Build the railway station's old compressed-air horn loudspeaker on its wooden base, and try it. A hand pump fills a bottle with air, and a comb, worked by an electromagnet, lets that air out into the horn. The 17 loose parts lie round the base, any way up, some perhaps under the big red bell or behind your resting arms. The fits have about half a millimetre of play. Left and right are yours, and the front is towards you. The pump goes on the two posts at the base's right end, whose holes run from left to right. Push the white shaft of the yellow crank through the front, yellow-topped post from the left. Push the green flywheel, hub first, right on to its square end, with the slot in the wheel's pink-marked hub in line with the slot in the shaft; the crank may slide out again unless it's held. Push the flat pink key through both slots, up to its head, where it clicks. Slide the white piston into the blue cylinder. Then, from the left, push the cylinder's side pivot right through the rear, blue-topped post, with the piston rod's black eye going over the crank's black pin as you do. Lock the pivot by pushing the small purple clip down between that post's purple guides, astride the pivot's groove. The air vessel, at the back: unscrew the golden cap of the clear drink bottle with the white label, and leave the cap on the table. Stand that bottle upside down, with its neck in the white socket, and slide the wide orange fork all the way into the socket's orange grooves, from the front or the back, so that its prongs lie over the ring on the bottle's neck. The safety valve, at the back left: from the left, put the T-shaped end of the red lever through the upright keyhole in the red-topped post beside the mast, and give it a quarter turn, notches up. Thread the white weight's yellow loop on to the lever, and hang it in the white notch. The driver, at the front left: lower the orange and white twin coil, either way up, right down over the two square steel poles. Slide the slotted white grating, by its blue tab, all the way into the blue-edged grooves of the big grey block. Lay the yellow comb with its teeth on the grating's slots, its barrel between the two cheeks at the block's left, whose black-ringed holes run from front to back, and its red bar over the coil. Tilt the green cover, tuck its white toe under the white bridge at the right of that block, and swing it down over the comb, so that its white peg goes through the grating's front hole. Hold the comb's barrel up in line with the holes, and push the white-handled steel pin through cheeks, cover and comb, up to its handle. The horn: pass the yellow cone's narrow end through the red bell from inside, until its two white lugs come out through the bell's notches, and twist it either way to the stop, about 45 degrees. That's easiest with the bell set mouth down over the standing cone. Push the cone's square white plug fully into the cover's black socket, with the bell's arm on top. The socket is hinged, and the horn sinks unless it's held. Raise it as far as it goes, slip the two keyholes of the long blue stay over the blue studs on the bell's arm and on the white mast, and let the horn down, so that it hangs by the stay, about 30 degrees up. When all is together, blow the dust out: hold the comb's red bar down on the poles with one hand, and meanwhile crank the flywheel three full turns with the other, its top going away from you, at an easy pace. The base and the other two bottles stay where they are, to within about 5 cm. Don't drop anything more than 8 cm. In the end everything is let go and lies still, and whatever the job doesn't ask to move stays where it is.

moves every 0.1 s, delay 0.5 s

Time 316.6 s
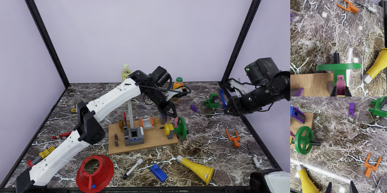C541 R581612353479588542596510528022 L534632365566574486517467407011

L500499500502500500490
L500499499505500501490
L500500497507499502490
L499503495508499504490
L499503495508500506490
L498502498507500504490
L497502500505500503490
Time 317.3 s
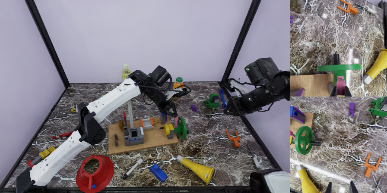C541 R581612353479588542596510528022 L535631366567573487517468407011

L496502502504500503490
L497500502503500502490
L498499502
L499499502
L499498502
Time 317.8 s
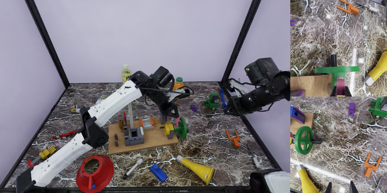C541 R581612353479588542596510528022 L536631364565575492517475405011

L499498502
L499498502
L499497502
L499494502
L499493501
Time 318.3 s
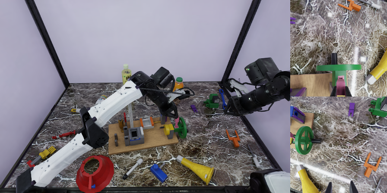C541 R581612353479588542596510528022 L535631364564577493517477404011

L499493501
L499493501
L499493501
L500493500501500499516
L500493499500500499516
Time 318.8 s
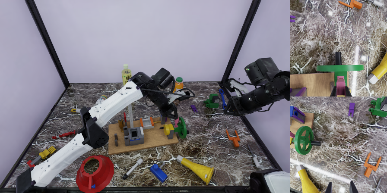C541 R581612353479588542596510528022 L535633364562578493518477404011

L500494499500500499515
L501496500
hold
L502503499
L503501500
L503500500
L503500501
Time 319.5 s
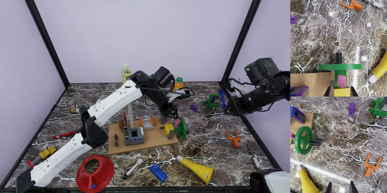C541 R581612353479588542596510528022 L535631364563578494518478404026

L502497500
L502495500500500498500
L501492499501500498500
L500488498
L499482498501500497500
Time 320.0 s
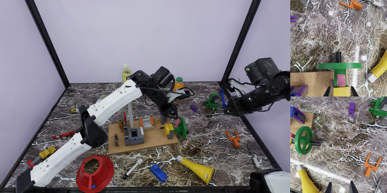C541 R581612353479588542596510528022 L534631364562578494518478404026

L497480497501500497500
L496471497502500496500
L495464495502500495500
L492458493502500495500
L491456492502500495500
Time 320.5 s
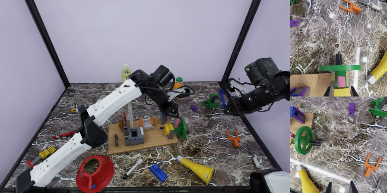C541 R581612353479588542596510528022 L535629364564577495517479404026

L490459492502500496500
L489463491501501497500
L493476494
L497487496
L501496498
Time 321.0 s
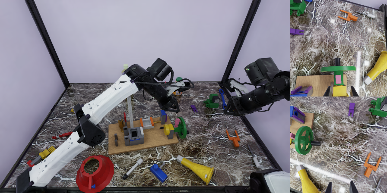C541 R581612353479588542596510528022 L534618364569573498516482403026

L502503499
L501504499
L501502498
L501500498
L500498498
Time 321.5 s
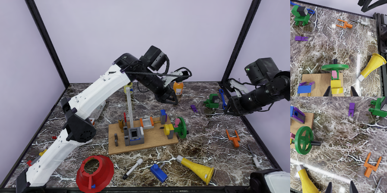C541 R581612353479588542596510528022 L531606362572570500516485402026

L500497499
L499496499
L500497499
hold
hold
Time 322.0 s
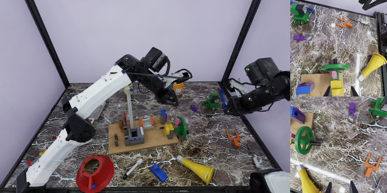C541 R581612353479588542596510528022 L532608362571571499515483403026

L500502501
L500502501
L499501500
L496497498500499501500
L491491496
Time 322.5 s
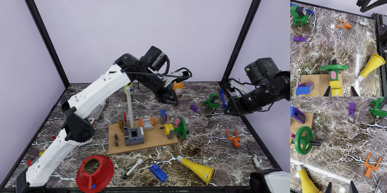C541 R581612353479588542596510528022 L532606362572570499515483402026

L483484493500498502500
L474478489500497503500
L465475484500496504500
L458477480500495505500
L455478480502494505500
L459473485505493501500
L460484486504492502500
L457499485502492504500
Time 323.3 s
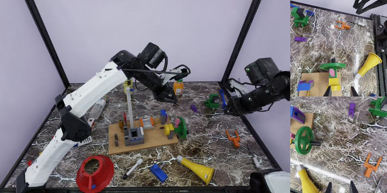C541 R581612353479588542596510528022 L528602359571570499515483403026

L459504485502492505500
L463505488502493504500
L469506491502493503500
L476509495502494503500
L485511500501494504500
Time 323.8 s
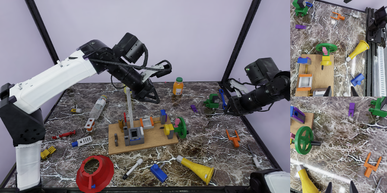C541 R581612353479588542596510528022 L509592348568573501519484403026

L494510505501495503500
L500509508501496503500
L501510508500496503500
L501509508500496503500
L501508508500496503500
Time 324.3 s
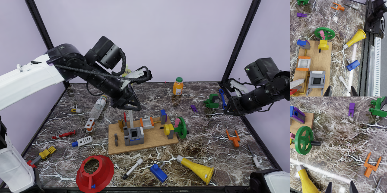C541 R581612353479588542596510528022 L495592340566575504522486404026

L501509508500496503500
L501508507500497503500
L502508505500498503500
L502507504
L502507503
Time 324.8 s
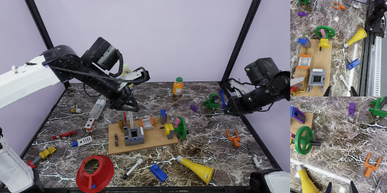C541 R581612353479588542596510528022 L494592339566575506524486404026

L502504502
hold
L500498499
L500497499
L500497499
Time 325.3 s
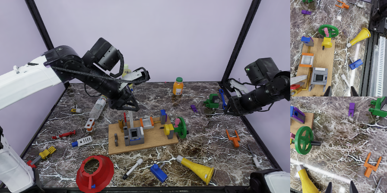C541 R581612353479588542596510528022 L493593341564576508527487404026

L500497499
L500497499
L500497499
L499498499
hold
L499501498
L499501498
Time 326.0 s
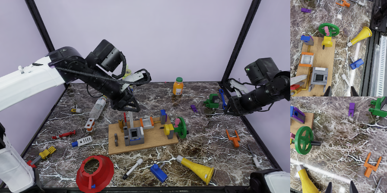C541 R581612353479588542596510528022 L494594342564577508527487405026

R497501501500497500506 L492503499499498501500
R494502502500494499506 L485505501499495501500
R489503503499489499500 L471508503498490502500
R483505505498484498500 L458510506498485502500
R482503505499483499500 L458505509499484501500
R480501506500481499500 L457503511500482501500
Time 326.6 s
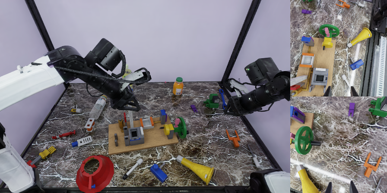C541 R581612353479588542596510528023 L494594342564576508527488405026

R480498506501480500500 L458505511500482501500
R478497507501480500500 L456511512499481503500
R477499507500479500500 L453513512499480503500
R477499506500478500500 L452511512499480503500
R478499505500478500500 L452513510499481503500
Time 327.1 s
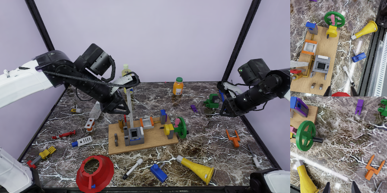C541 R577615354477591536592508538027 L483597342560579512537485408026

R478499504500478500500 L451513510499480504500
R477500503499478499500 L450515508498480504500
R478501502498478499500 L451516508497481505500
R478501501498478499500 L449517507496481505500
R479502500497478499500 L449518506496481505500
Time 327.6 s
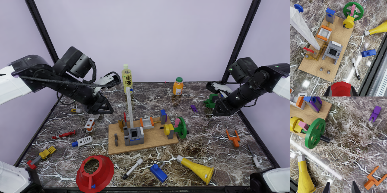C541 R571616356472592528581507558027 L467600345555581523556485418026

R480502499497479500500 L450519505496482505500
R480502499497478500500 L450519504496482506500
R480502498496478499500 L450518504496482506500
R480502497496478499500 L451519503496482506500
R478502497496477499500 L450520503496482506500
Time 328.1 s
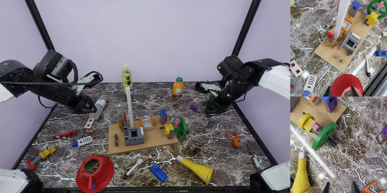C541 R564617359468593520566506575027 L450602349546582533573486433026

R478503497496476499500 L450520502496483506500
R481502496496479499500 L457517501496486505500
R479503496495477499500 L465516500497489505500
R478504496494475499500 L472514499497492504500
R475504497494471498500 L481512497498496504500
